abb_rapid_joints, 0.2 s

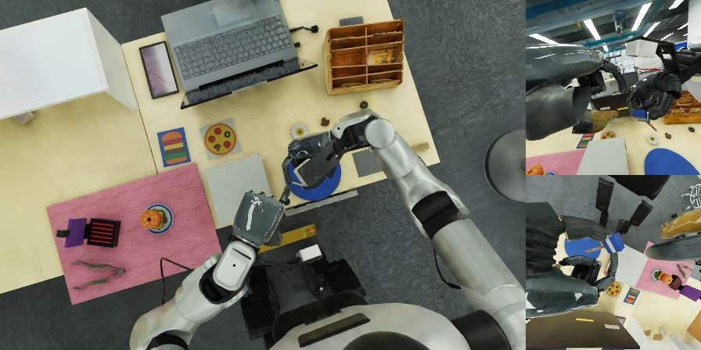R joints -53 -6 25 -70 -6 73 23, 359 -48 266, -70 47 -54, 63 76 -16, 24, tips 28 111 125, 18 142 135, 2 107 74, -20 110 78, -39 109 74. L joints -40 15 -52 -122 -49 -33 22, 336 1 318, 34 -37 -87, -75 45 -48, 39, tips 55 -108 117, 60 -154 130, 28 -105 68, 7 -114 72, -12 -119 68. Camera 348 44 1263, 6 -2 -100, -34 -94 0
T_ROB_R: MoveAbsJ [-52.6,-5.9,25.0,-70.4,-5.8,72.9,23.0], vmax, fine, tool0;
T_ROB_R: g_MoveTo 24.4;
T_ROB_R: Set_thumb [27.7,110.6,125.0];
T_ROB_R: Set_index [18.1,141.5,134.9];
T_ROB_R: Set_middle [2.0,107.1,74.2];
T_ROB_R: Set_ring [-19.5,110.1,77.7];
T_ROB_R: Set_little [-39.5,108.7,74.3];
T_ROB_L: MoveAbsJ [-39.9,15.4,-51.9,-122.1,-49.2,-33.5,22.4], vmax, fine, tool0;
T_ROB_L: g_MoveTo 38.6;
T_ROB_L: Set_thumb [55.3,-108.3,117.1];
T_ROB_L: Set_index [60.0,-153.7,129.6];
T_ROB_L: Set_middle [28.4,-105.1,67.5];
T_ROB_L: Set_ring [7.3,-114.2,72.0];
T_ROB_L: Set_little [-12.4,-119.3,68.1];

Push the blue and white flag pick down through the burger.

T_ROB_R: MoveAbsJ [-55.1,-8.3,32.2,-69.7,-9.9,68.1,20.3], vmax, fine, tool0;
T_ROB_R: g_MoveTo 0.0;
T_ROB_R: Set_thumb [27.7,110.4,125.1];
T_ROB_L: g_MoveTo 36.0;
T_ROB_L: Set_thumb [55.3,-107.7,117.5];
